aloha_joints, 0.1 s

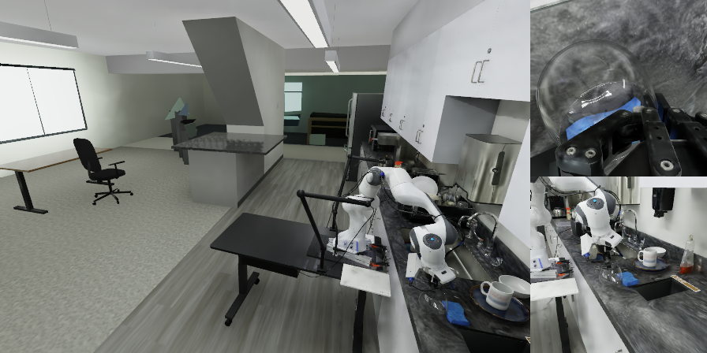R joints -54 25 -8 -102 27 113 -65, 364 -484 231, 23 33 -91, 16 91 37, 8. Camera -16 -1718 1137, -34 88 -32, 93 36 0
[-0.938, 0.434, -0.145, -1.783, 0.471, 1.974, -1.133, 0.09]

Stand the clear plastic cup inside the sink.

[-0.933, 0.439, -0.146, -1.787, 0.471, 1.993, -1.135, 0.00]
